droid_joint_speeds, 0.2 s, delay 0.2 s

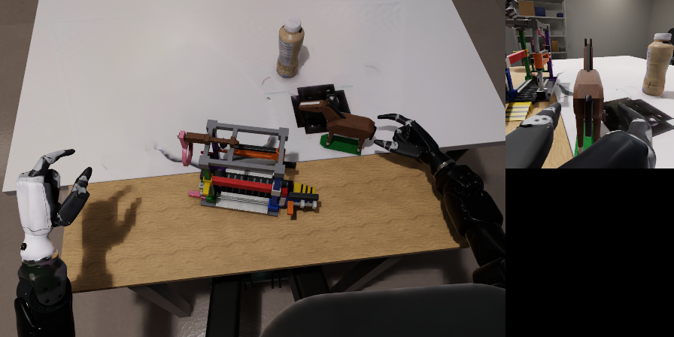R joints -39 -38 32 49 50 -12 22, 581 -271 100, 32 95 -2, 95 -32 0, 61, tips -1 78 174, -2 153 179, -14 100 120, -32 100 120, -50 102 118. L joints -9 35 14 -17 9 -2 4, 437 332 297, 73 -68 -3, 48 48 73, 32, tips -1 97 165, -5 146 174, 7 102 116, 26 106 115, 44 111 111. Camera 117 64 872, 44 -3 -90, -8 -100 0

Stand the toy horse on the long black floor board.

[-0.01, -0.01, 0.03, 0.00, 0.02, 0.00, 0.00, 0.41, 0.000, 0.000, 0.000, 0.000, 0.000, 0.000, 0.000, 0.000, 0.000, 0.000, 0.000, 0.000, 0.000, 0.000, 0.000, 0.02, -0.02, 0.04, -0.09, 0.11, 0.04, 0.08, 0.60, 0.000, 0.000, 0.000, 0.000, 0.000, 0.000, 0.000, 0.000, 0.000, 0.000, 0.000, 0.000, 0.000, 0.000, 0.000]
